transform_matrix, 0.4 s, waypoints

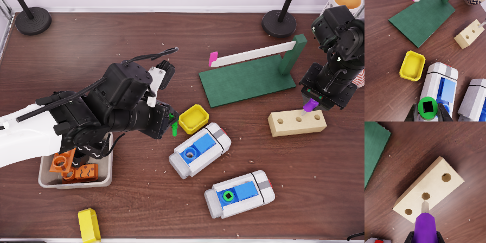R 335 -308 124, 2 -1 -100, -62 -78 0, 21. L 286 24 157, 37 -60 -71, -54 -76 36, 21. Camera 3 0 723, 43 0 -90, 0 -100 0
right matrix: 0.785 -0.620 0.020 0.335 -0.619 -0.785 -0.011 -0.308 0.022 -0.004 -1.000 0.124; gripper: 0.021
left matrix: 0.753 -0.544 0.371 0.286 -0.253 -0.759 -0.600 0.024 0.608 0.357 -0.709 0.157; gripper: 0.021

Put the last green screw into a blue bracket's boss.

right matrix: 0.790 -0.613 0.011 0.332 -0.612 -0.790 -0.013 -0.306 0.017 0.004 -1.000 0.126; gripper: 0.000
left matrix: 0.302 -0.800 0.518 0.248 -0.221 -0.588 -0.778 -0.004 0.927 0.120 -0.355 0.195; gripper: 0.000
